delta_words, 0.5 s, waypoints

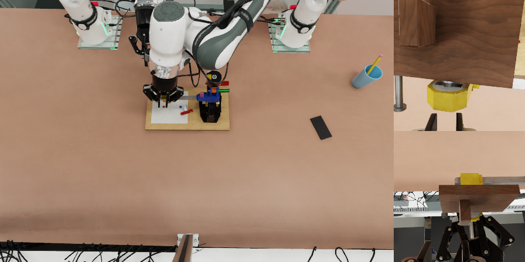R -156 623 462, 7 45 -89, 100 -6 5, 35. L -123 702 342, -18 97 -17, 98 18 3, 24. Camera 936, 0 95 32, 100 0 0

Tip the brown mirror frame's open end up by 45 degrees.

R left 144 up 33 near 49 ccw 7 tipleft 1 open 1 L right 0 close 1
